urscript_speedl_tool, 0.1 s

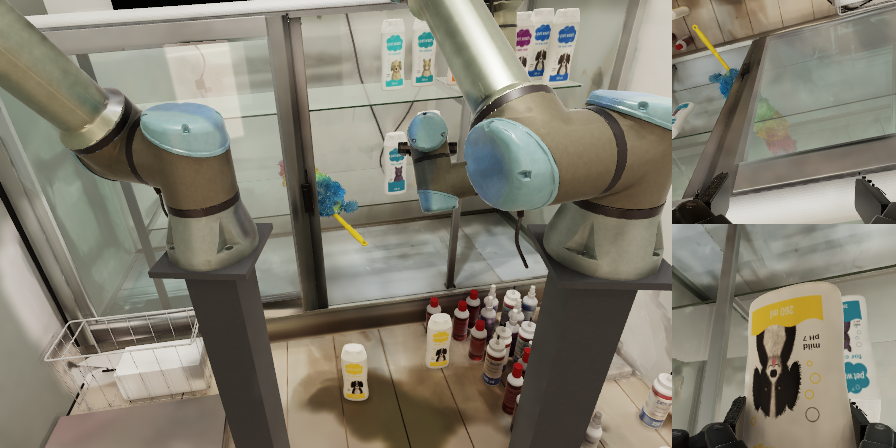R 218 378 1047, 18 45 87, -98 0 20, 67. L -245 -48 978, 5 89 45, -99 -1 13, 88. Camera 1048, -3 48 87, 100 6 0

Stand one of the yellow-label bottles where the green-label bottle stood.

speedl(in_tool([-0.233, -0.001, -0.005, 0.10, 0.01, 0.05]), a=5) # right
rq_move(92) # right
speedl(in_tool([0.000, 0.000, 0.000, 0.00, 0.00, 0.00]), a=5) # left
rq_move(0) # left
